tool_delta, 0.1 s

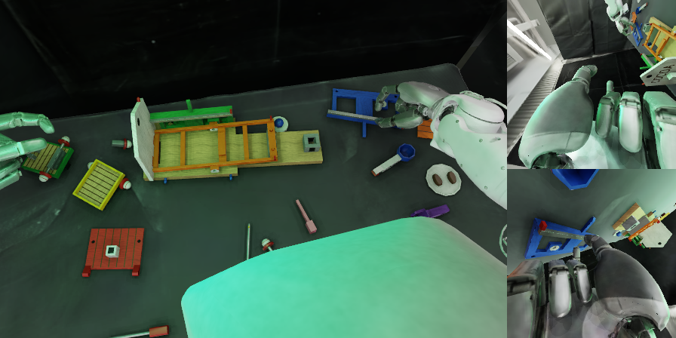R 291 758 486, -49 87 10, -19 1 -98, 21, tips -45 -79 197, -43 -109 197, -25 -78 97, -5 -81 92, 14 -86 82. L -304 486 270, 98 13 16, -21 56 80, 38, tips -49 71 197, -48 117 197, -27 76 99, -5 78 94, 13 84 84. Camera 799, 0 91 42, 100 0 0

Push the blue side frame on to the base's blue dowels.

R500500508500500500501 L500500500500500500502t500501500i500499500l500500500
